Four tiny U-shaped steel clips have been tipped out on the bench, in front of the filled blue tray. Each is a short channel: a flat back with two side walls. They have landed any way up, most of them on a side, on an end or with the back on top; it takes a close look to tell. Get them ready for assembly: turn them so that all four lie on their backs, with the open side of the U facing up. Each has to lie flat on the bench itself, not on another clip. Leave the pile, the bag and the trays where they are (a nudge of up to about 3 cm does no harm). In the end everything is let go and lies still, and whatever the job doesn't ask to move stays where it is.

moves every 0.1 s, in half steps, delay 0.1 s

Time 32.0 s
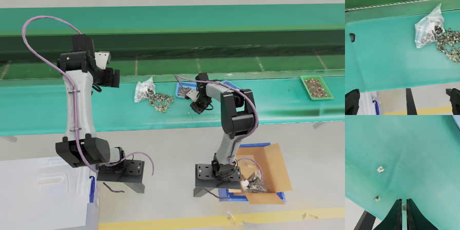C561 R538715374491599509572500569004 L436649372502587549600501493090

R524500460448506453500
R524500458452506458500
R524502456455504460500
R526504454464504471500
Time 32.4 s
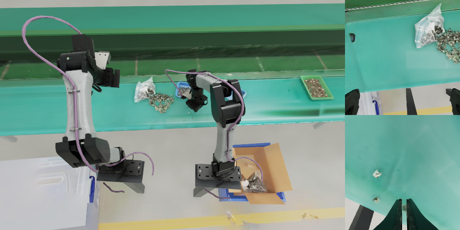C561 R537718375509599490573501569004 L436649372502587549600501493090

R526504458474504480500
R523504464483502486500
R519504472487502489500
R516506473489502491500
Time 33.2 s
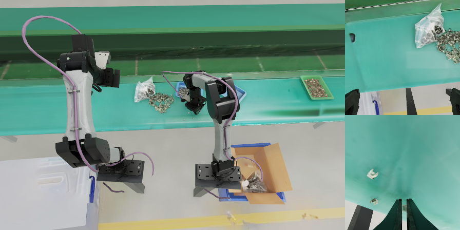C561 R539721372516597481574501568004 L436649372502587549600501493090

R514502477491500493500
R514502477491500493500
R512500477491500493500
R512500475491500493500
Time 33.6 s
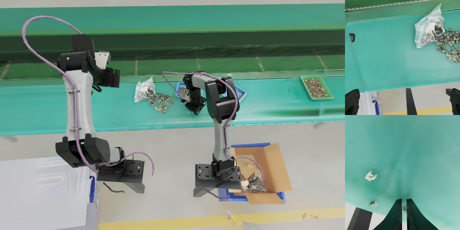C561 R539721372516597481574501568004 L436649372502587549600501493090

R512500477491500493500
R510498481490500495500
R507496487494500495500
R503498492
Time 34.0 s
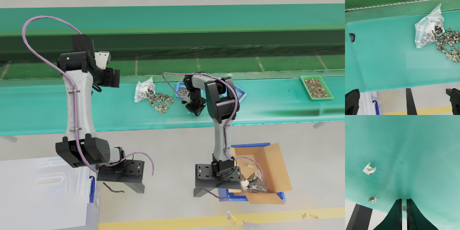C561 R540722370518596479574501568004 L436649372502587549600501493090

hold
hold
hold
hold
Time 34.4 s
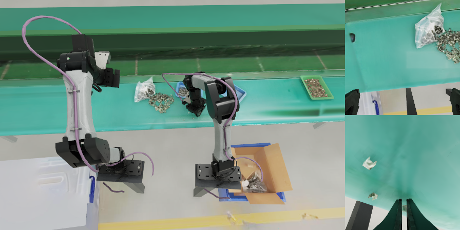C561 R541721369520595477574501568004 L436649372502587549600501493090

hold
R500500502500500502511
R500500502500500502511
R500476502500500502507
R500450502
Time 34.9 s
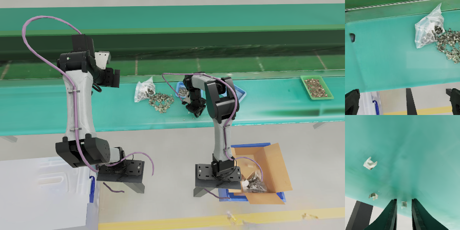C561 R541721369520595477574501568014 L436649372502587549600501493090

R500448504507500507500
R497454508517500514500
R497462508528500525500
R495470512537498531500
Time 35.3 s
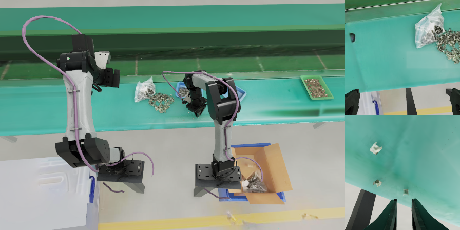C561 R541718368519595477574502568014 L436649372502587549600501493090

R494476524545498536500
R489480535549498538500
R484478541553496541500
R484476545553494541500
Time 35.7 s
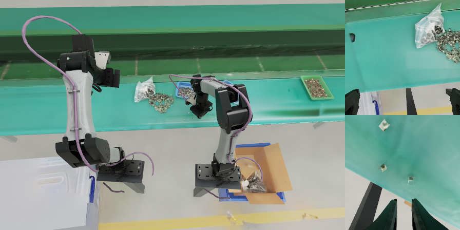C561 R542716365506599490575502566014 L436649372502587549600501493090

R484472545555494541500
R482470549557494541500
R482468547557494541500
R482464549559494541500
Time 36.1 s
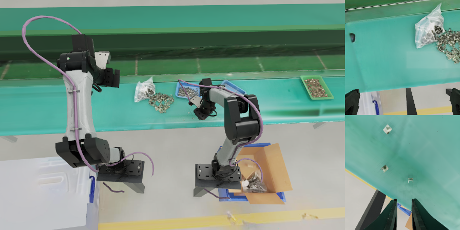C561 R542716364490599507575503566014 L436649372502587549600501493090

R482466551555494537500
R482470551553492533500
R481478559548492524500
R485484561545492518500
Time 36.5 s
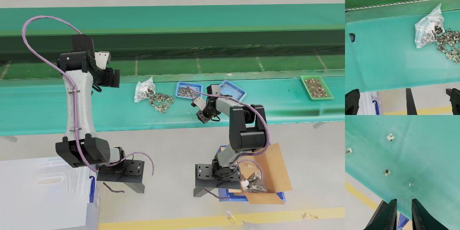C561 R542717364476594523575504566014 L436649372502587549600501493090

R486480563539494511500
R489482555533494509500
R492488543526496506500
R493494530518496506500
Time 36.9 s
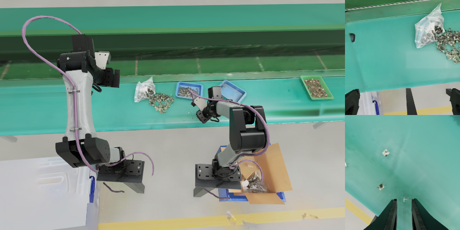C561 R541717368472591532574500567014 L436649372502587549600501493090

R494496520512496505500
R495496516508496505500
R495496512508496505500
R495492514508496505500
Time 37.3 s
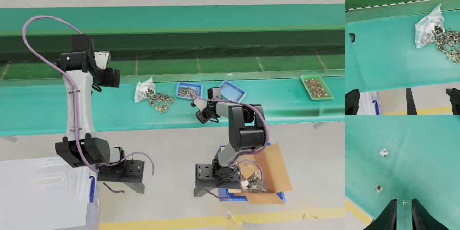C561 R541720368472591532574500567014 L436649372502587549600501493090

R495488516510496505500
R495488516510496505500
R495488516510496505500
R495486516510496505500
R494486518510496505500
R496488518510496505500
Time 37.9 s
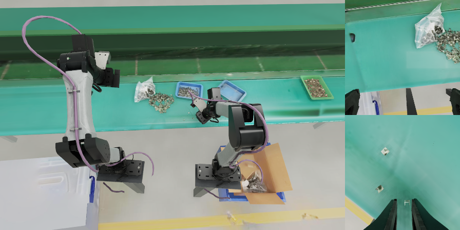C561 R541720368471591531574501567014 L436649372502587549600501493090

R497488516510498503500
R499490514508498503500
R499492510506500501500
R499494506
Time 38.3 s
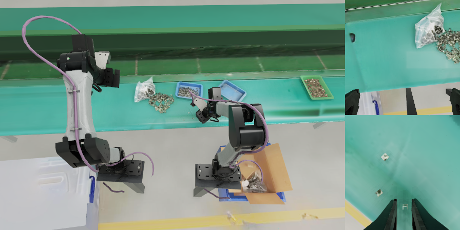C561 R540719369469589533573500568014 L436649372502587549600501493090

R500496504
hold
hold
hold
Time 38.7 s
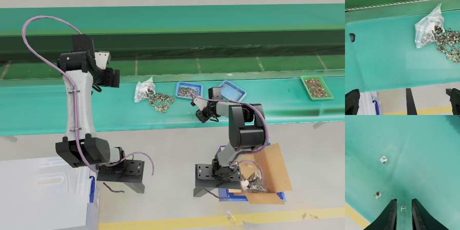C561 R540719370469589534573499568014 L436649372502587549600501493090

hold
R502504498498500500500
R502508496
R503512494496500500500
R503516494494500499500
R503518492494500499500
R503520492492500499500
R503518492492500499500
R503518492494500499500
R503514494
R503514494
R503512494
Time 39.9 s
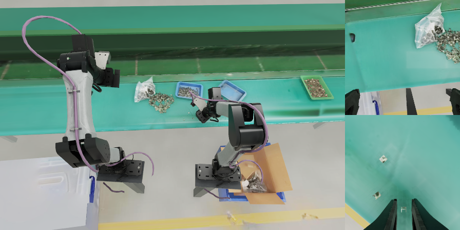C561 R540720370469589533573500568014 L436649372502587549600501493090

R502508496
R500504498
hold
hold
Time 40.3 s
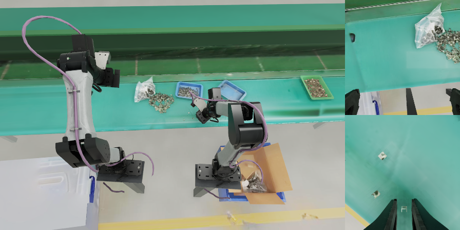C561 R540721369469590532573501568014 L436649372502587549600501493090

R500502498498500500491
R500502498498500500491
hold
hold
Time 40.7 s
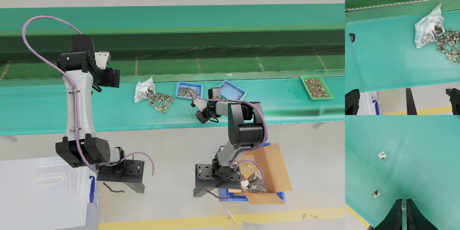C561 R540721369469590532573501568004 L436649372502587549600501493090

R500476498
R500450498
R500450500493500493500
R500454504487500487500
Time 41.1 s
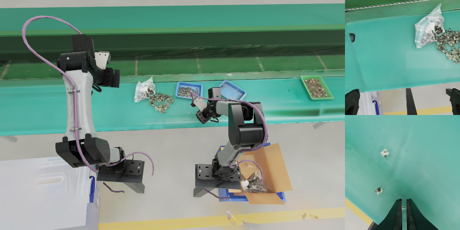C561 R541719369469590530573502568004 L436649372502587549600501493090

R500472504476500476500
R499490494465502467500
R503504484457504462500
R510506477454506458500
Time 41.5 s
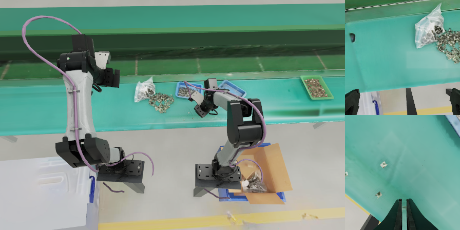C561 R539714372476594524572500570004 L436649372502587549600501493090

R516502475454508458500
R516498475454508456500
R516498475454508456500
R517496469452506454500
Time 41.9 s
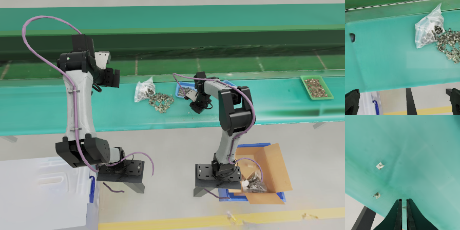C561 R538716374496600502572501570004 L436649372502587549600501493090

R517498467456506458500
R519498466459506460500
R519502466470506471500
R519502470480504480500
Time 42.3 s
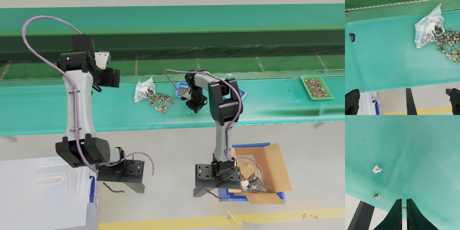C561 R538718373512598484573503569004 L436649372502587549600501493090

R514502473487502485500
R512504481493502489500
R510508483493502491500
R508510483493502491500
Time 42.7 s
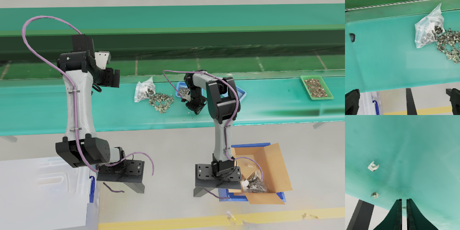C561 R539719372516597480573502568004 L436649372502587549600501493090

R507514485495502492500
R507512487495502492500
R505506486497502492500
R505502488497502494500
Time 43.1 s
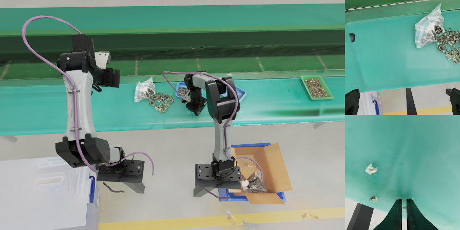C561 R540721371516596478574503568004 L436649372502587549600501493090

R505500488497500494500
R505498488497500494500
R505498488497500494500
R505498488497500494500
